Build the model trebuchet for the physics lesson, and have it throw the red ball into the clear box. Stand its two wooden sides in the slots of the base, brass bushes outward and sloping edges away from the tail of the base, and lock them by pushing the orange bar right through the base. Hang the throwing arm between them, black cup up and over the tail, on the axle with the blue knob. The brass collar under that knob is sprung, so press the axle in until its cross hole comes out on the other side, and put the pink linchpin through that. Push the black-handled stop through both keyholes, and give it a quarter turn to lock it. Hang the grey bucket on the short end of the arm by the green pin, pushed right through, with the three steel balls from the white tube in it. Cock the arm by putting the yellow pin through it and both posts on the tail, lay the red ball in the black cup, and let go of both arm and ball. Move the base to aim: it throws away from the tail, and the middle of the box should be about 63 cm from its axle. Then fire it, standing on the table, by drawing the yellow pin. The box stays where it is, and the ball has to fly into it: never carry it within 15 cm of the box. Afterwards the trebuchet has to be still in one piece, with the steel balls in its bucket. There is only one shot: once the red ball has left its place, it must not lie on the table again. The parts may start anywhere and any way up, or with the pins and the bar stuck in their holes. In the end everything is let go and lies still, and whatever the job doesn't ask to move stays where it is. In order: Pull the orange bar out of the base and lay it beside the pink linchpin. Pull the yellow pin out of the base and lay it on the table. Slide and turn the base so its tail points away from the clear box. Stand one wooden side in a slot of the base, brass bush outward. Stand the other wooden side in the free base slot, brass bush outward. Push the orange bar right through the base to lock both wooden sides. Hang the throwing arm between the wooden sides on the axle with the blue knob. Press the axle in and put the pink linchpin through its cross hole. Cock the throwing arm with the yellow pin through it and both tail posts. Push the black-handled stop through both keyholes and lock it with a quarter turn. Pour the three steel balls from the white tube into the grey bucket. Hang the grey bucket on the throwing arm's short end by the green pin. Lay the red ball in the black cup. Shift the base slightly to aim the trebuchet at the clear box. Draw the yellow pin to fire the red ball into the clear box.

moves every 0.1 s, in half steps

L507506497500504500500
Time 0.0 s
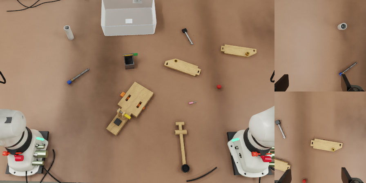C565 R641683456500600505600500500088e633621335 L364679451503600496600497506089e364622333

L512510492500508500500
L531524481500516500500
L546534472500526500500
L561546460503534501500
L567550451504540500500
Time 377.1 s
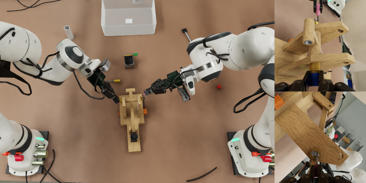C565 R508744361408526469505432427009e602624327 L477751353563553443504425434020e385624333

R501510515500506500490 L500504500
R501510515 L500504500
R501510515 L500504500
R501510515 L500504500
R501510515 L500504500
R501510515 L500504500
R501510515 L500504500
R501510515 L500504500
R501510515 L500504500
R501510515 L500504500
R501510515 L500504500
R501510515 L500504500
R503508521503506501490 L500504500
R504508527503508501490 L500504500
R505506529503508501490 L500504500
R506504531503508501490 L500504500
R506504531503508501490 L500504500
R506504531503508501490 L500504500
R503504530503508501490 L500504500
R502504528503508501490 L500504500
R501506526503508501490 L500504500
R500510524501508502490 L500504500
R500510524501508502490 L500504500
R501512522503508501490 L500504500
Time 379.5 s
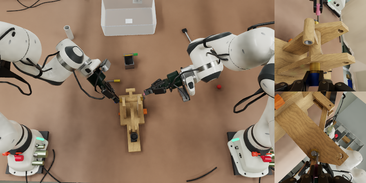C565 R508744361408526470505432426009e602624327 L477751353563553443504425434020e385624333

R500512520503506501490 L500504500
R502514519502506499490 L500504500
R502514519502506499490 L500504500
R502514519502506499490 L500504500
R502514519502506499490 L500504500
R502514519502506499490 L500504500
R502514519502506499490 L500504500
R502514519502506499490 L500504500
R502514519502506499490 L500504500
R502514519502506499490 L500504500
R502514519502506499490 L500504500
R502514519502506499490 L500504500
R502514519502506499490 L500504500
R502514519502506499490 L500504500
R502514519502506499490 L500504500
R503516521502506499490 L501502502499500498490
R504518522502508499490 L500500504501502497490
R508518523502508499490 L500500504513502499490
R510518522502508499490 L500500504524502500490
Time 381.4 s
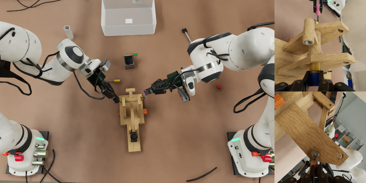C565 R508744361408525470505433426009e602624326 L477751353563553443503426433020e384624332

R513518523502506499490 L500500504531502501490
R513518523502506499490 L500500504536502501490
R513518523503504496490 L500500504520500500490
R513518523502502495490 L500500504502498499490
R511518524503498492490 L499498503486498498490
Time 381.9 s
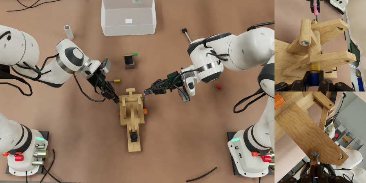C565 R508744361408525470505433426009e602624327 L477751353562559448503432427020e383623330

R510518522504496489490 L499498503476498496490
R508518521503490483490 L501498502463498496490
R506520522502486477490 L501498502452500496490
R503520521502484472490 L501498502464500499490
R500522520503482470490 L501498502480502500490
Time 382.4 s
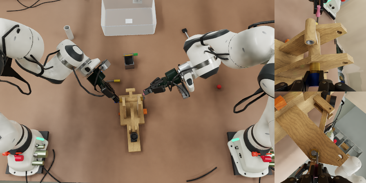C565 R507744361412531463508433426009e602624327 L477751353565546439501420441020e386626336

R500524518503484470490 L499500503504502505490
R499524516503484470490 L499500503522502505490
R498526514505488473490 L499500503530502508490
R498526514504490476490 L499500503537502507490
R500528513504494480490 L499500503522502505490
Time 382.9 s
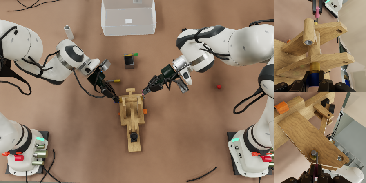C565 R506744361420540455508433426009e602624326 L477751353563551442501424435021e385625334

R501528513504498485490 L499500503506500504490
R501528513503500488490
R501528513504500489490
R501528513504500489490
R501528513504500489490
R501528513504500489490
R501528513504500489490
R501528513504500489490
R503528512504500489490
R503528512504500489490
R503528512504500489490
R503528512504500489490
R503528512504500489490
R503528512504500489490
R502526514504500489490
R503524516504500489490
R502516523504500489490
R502510528504500489490
R504502531504500489490
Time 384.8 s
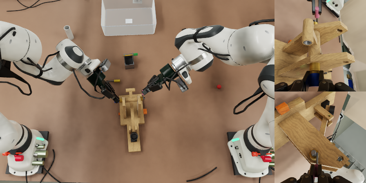C565 R506744361422542454508433426009e602624326 L477751353563552443501426433020e385624333

R507494534502500490490
R509490533502502490490
R511488532503502492490
R511488532502504495490
R511488532502504495490
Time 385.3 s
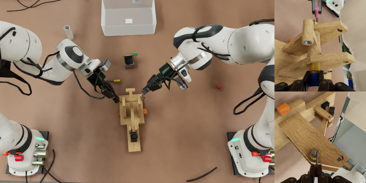C565 R506744362423544453508433426009e602624326 L477751353563552443501426433020e385624333

R513490532502504495490
R513490532502504495490
R512490530502504495490
R512490530503504496490
R512492516
